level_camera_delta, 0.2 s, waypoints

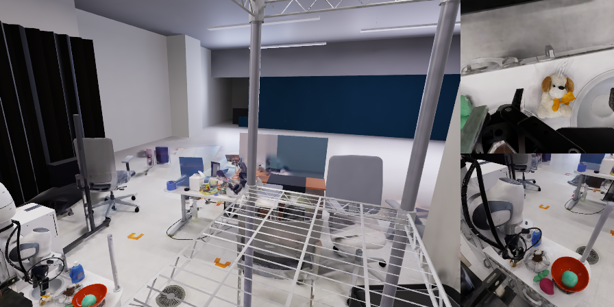R -1016 1035 1054, -12 98 -15, -84 -2 53, 88. Camera 1120, 0 25 97, 100 0 0

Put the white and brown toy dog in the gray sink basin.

R501502504502499501500
